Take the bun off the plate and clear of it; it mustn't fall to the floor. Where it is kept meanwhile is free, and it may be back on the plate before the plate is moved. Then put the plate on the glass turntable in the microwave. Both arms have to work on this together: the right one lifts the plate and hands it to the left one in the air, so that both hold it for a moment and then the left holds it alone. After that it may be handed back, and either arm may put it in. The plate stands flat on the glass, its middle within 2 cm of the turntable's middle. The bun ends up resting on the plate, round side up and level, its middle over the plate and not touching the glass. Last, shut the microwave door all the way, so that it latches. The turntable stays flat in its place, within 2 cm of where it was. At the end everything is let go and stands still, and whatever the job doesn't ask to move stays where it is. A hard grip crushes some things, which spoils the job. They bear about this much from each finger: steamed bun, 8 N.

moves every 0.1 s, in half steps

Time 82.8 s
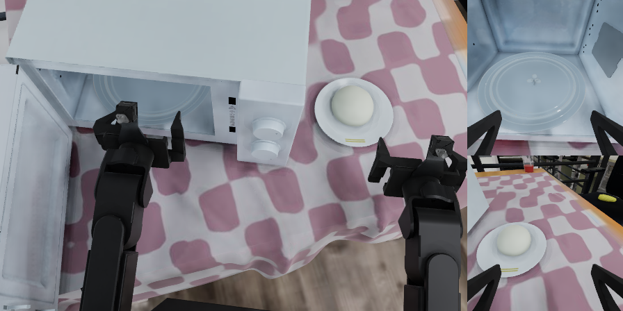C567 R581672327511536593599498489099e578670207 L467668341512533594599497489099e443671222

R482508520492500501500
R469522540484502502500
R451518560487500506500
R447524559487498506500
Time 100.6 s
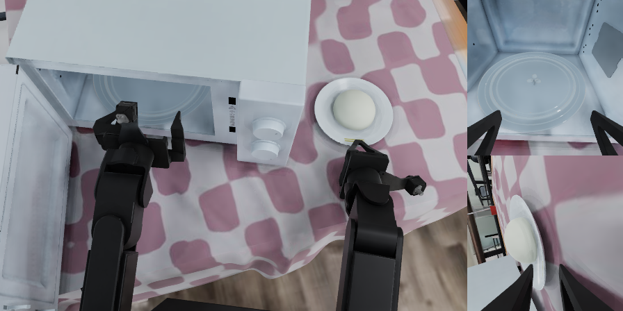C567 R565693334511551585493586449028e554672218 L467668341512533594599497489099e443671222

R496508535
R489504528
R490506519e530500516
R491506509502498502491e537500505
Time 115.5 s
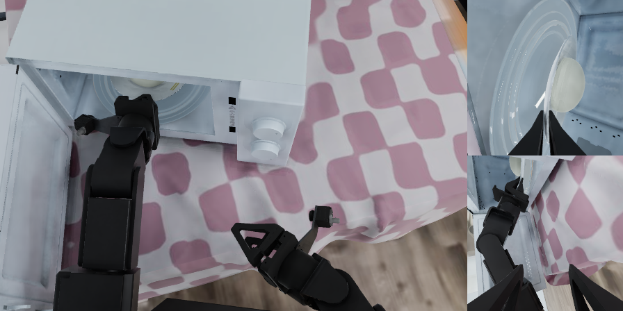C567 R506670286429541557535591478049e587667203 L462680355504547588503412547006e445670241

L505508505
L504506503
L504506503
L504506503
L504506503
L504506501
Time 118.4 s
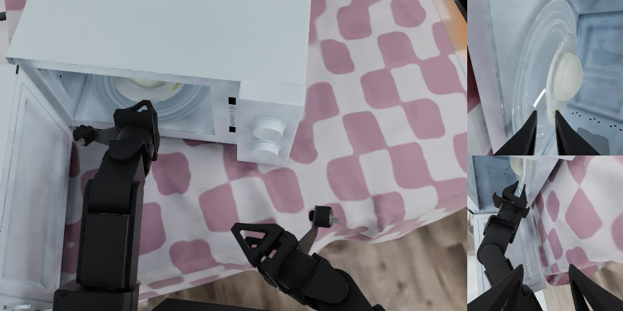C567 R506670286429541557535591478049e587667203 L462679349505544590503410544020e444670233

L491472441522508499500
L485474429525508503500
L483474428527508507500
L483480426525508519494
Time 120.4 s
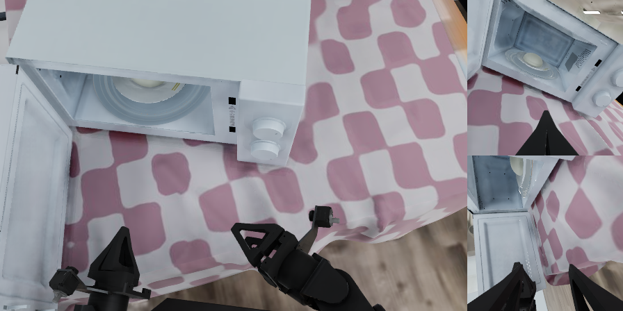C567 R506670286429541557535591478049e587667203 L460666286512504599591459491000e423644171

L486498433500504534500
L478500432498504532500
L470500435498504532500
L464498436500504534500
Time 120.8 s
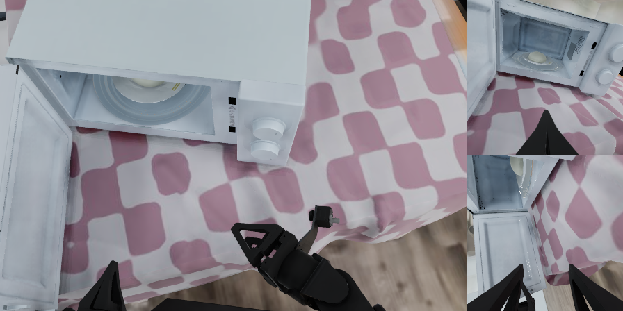C567 R506670286429541557535591478049e587667203 L457666273512506599598481489000e420632162

L460498436500504534500
L456502435497506529500
L452502437497506521500
L447504444496508515500
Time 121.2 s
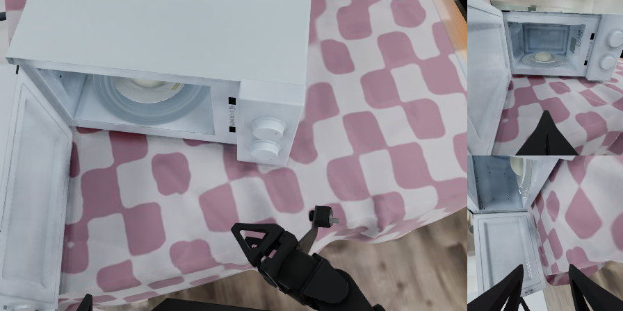C567 R506670286429541557535591478049e587667203 L449664261513506599599497487000e415619156

L445508444497510508500
L441510447497512504500
L441514447493510505500
L436512458495512507500e453436514
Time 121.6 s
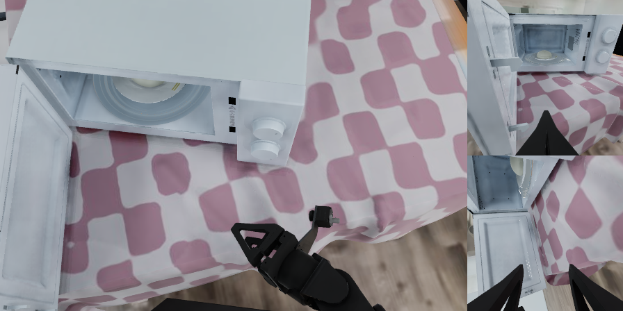C567 R506670286429541557535591478049e587667203 L440664251520506598598499480000e406605156

L431510466495516505500
L421510482495520507500
L420510488495522507500
L422510504497522506500e444466549
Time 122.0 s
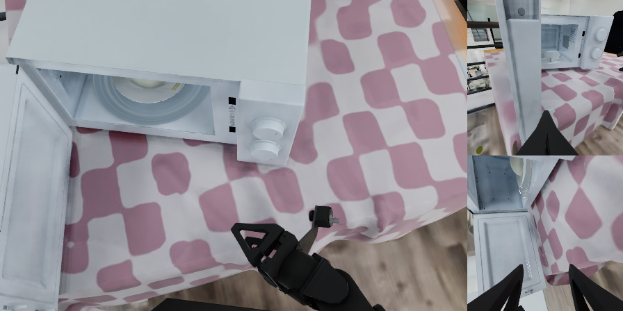C567 R506670286429541557535591478049e587667203 L427665248533507594594498467000e396596163

L425510513497522504500e452476548
L445506513499510504500
L463506527499508506500
L476502535498508502500
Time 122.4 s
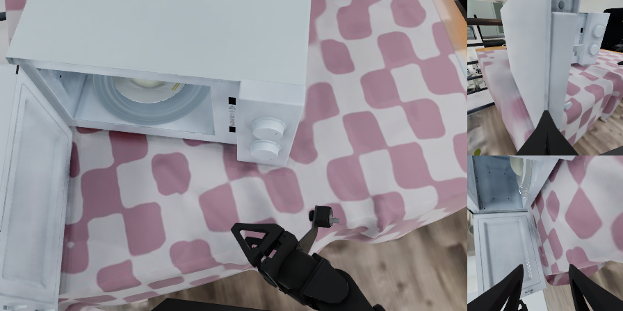C567 R506670286429541557535591478049e587667203 L419666250540509591592498460000e390594168

L477500541500510504500
L487496542502508504500e488516520
L496498537502506500500e501522506
L494494533
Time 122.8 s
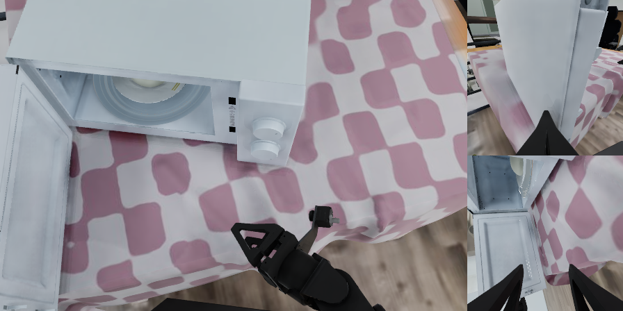C567 R506670286429541557535591478049e587667203 L418666256545509589589499455000e387595172

L495498527
L497500521
L497498525502502502500
L499498524
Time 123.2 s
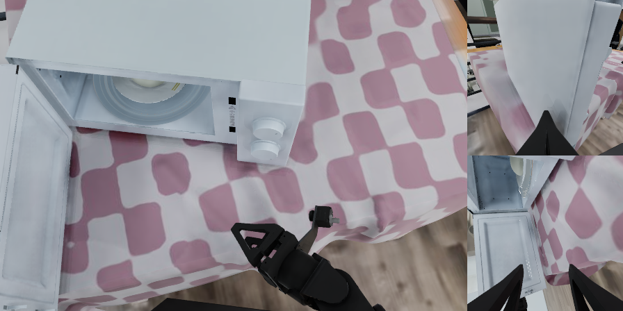C567 R506670286429541557535591478049e587667203 L418666259545510589589499455000e387597173

L499496526e499514506
L499494522e499512506
L496492517
L497496508
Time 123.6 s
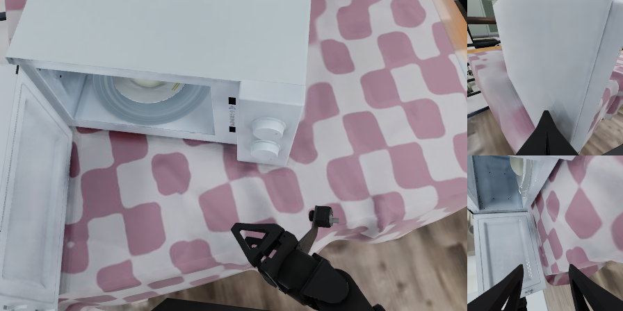C567 R506670286429541557535591478049e587667203 L418666261545510589589500454000e387599173

L497496508
L497496508
L497496508
L497496506
L499498504
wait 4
L525500509
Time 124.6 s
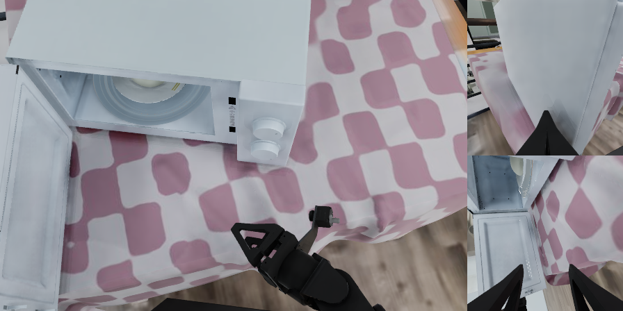C567 R506670286429541557535591478049e587667203 L418666262545510589589501455000e388600173

L555500517
L579492522
L591490515503500494500
L588492513503498494500
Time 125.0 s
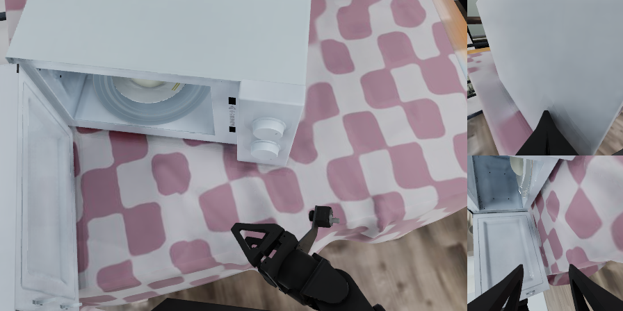C567 R506670286429541557535591478049e587667203 L429667267545511589589502455000e390606172

L585492516503498494500
L579490522503498494500
L574490529503498494500
L573488535503496494500
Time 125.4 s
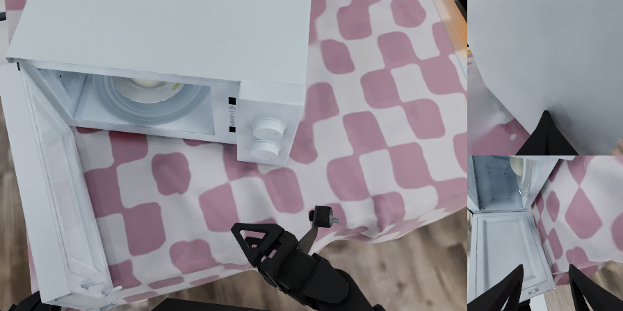C567 R506670286429541557535591478049e587667203 L442667272543511589590502456000e395616172

L571488540503496494500e546572498
L572486542503496494500
L566488544503494494500
L564488544505496493500
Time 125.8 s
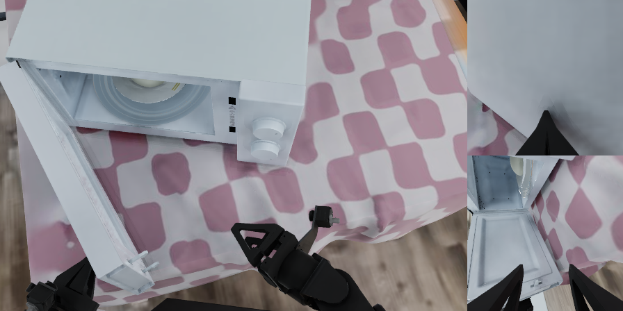C567 R506670286429541557535591478049e587667203 L453667281541511591591501459000e403630174

L560488547505494495500
L557490551503494496500
L557488555503494494500
L554488558503496496500
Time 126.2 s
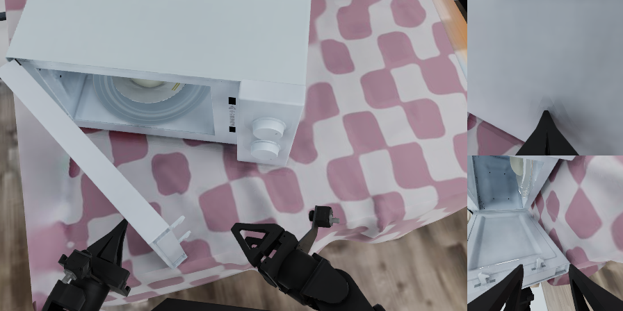C567 R506670286429541557535591478049e587667203 L462667293537510592593502463000e410643181

L551490556503496494500
L547494555501494496500
L545500555500494496500
L546500559500494496500
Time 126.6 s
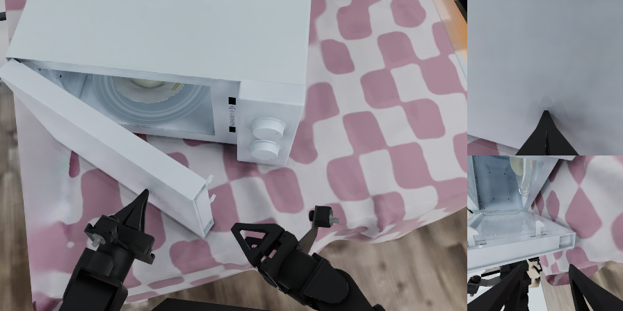C567 R506670286429541557535591478049e587667203 L469666304534510594594502466000e418654191

L542502563501494496500
L540502564501494494500
L538504560500492498500
L527504535
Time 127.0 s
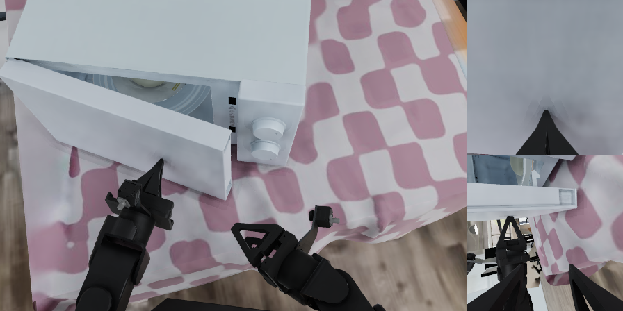C567 R506670286429541557535591478049e587667203 L474665317529508595596502471000e426662201

L528504529497498494500
L524508529498496496500
L527500537
L526500531
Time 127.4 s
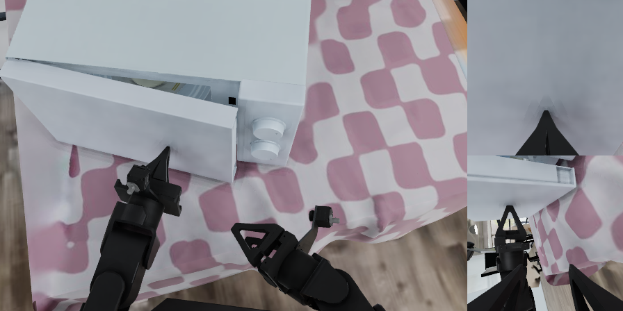C567 R506670286429541557535591478049e587667203 L476666322527509596596501473000e430665207

L522500530500498498500
L522500530
L521500522
L520500512
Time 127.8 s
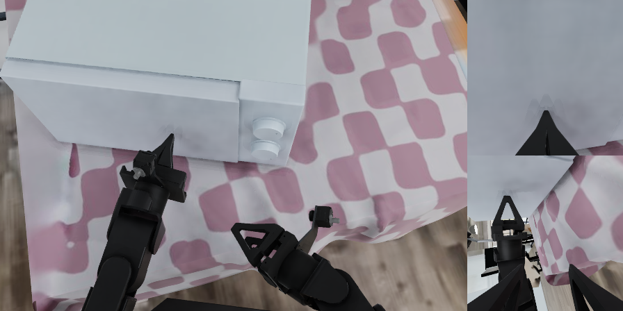C567 R506670286429541557535591478049e587667203 L477665328526508596597502474000e432667212

L517506508
L519504510
L520502512
L519502506
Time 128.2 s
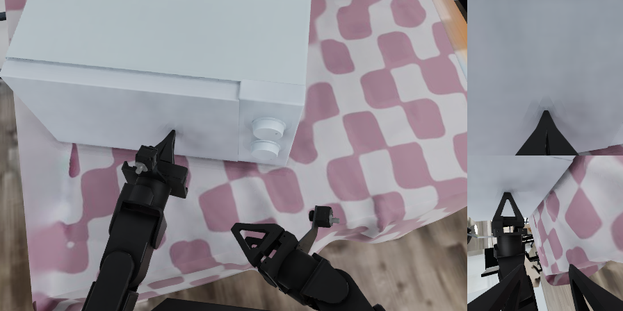C567 R506670286429541557535591478049e587667203 L478666329526508596597502474000e433667213

L516502502
L516502502
L516502502
L516502502
L516502502
L516502502
L516502502
L516502502
L516502502
L516502502
L516502502
L516502502
L515494476500502498514
L512486452500502498508
L510486454500500496506
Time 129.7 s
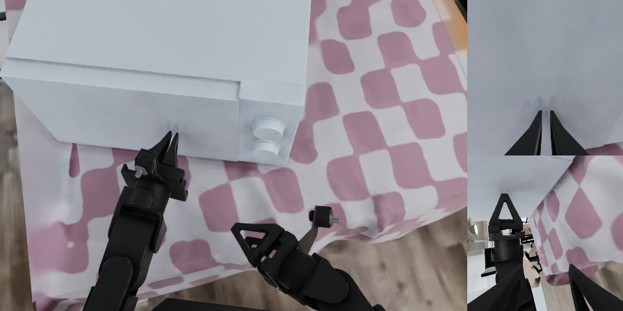C567 R506670286429541557535591478049e587667203 L478664326526508596596502474008e432667211

L508492449498500496516
L506488453498500498517
L506486449498502498510
L507490455498502498527
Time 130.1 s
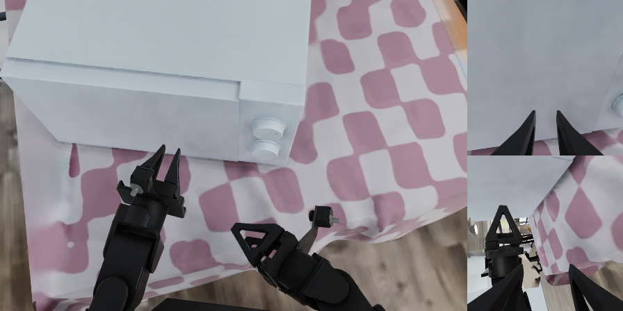C567 R506670286429541557535591478049e587667203 L478662319526509596596501474029e431665204

L504492463500500498527
L504494467500500498515
L504498471
L503496473
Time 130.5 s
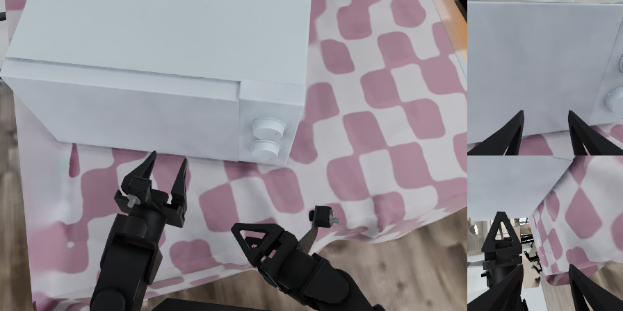C567 R506670286429541557535591478049e587667203 L478661315526508596596501474049e431664200

L503496473
L503496473
L503498475
L504498481
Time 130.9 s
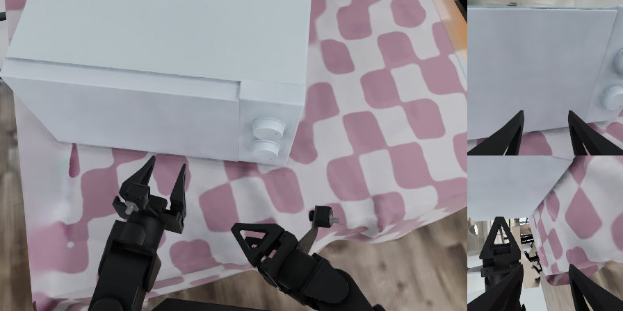C567 R506670286429541557535591478049e587667203 L478660313526508596596500474049e431663198

L504500485
L504502487
L504502487
L504502487
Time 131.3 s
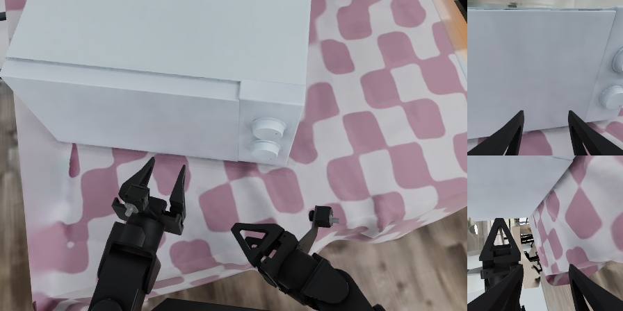C567 R506670286429541557535591478049e587667203 L477660312526508596596501474049e431663197

L505502489
L503500496
L504500498
hold
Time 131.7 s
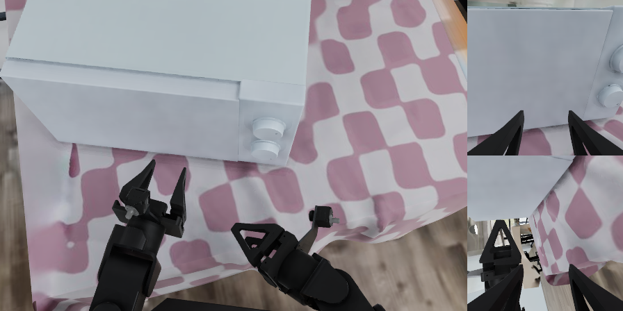C567 R506670286429541557535591478049e587667203 L478660312526509596596501473049e431662197

hold
hold
hold
hold
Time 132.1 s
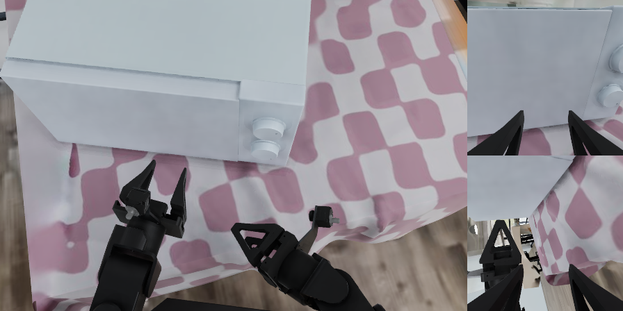C567 R506670286429541557535591478049e587667203 L478660311526509596596501473049e431662196

hold
hold
hold
hold
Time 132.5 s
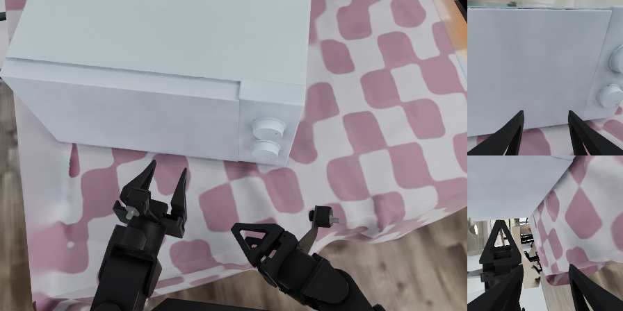C567 R506670286429541557535591478049e587667203 L478660311526509596596500473049e431662196

hold
hold
hold
hold
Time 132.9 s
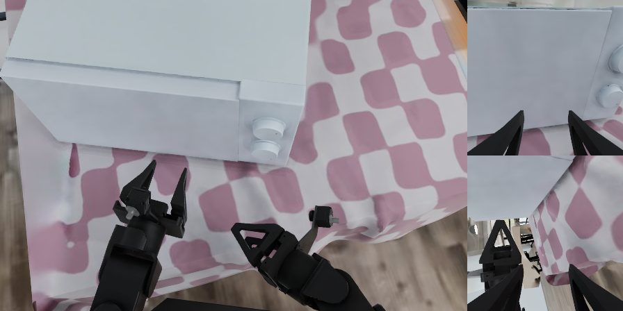C567 R506670286429541557535591478049e587667203 L478660311526509596596500473049e431662196

done
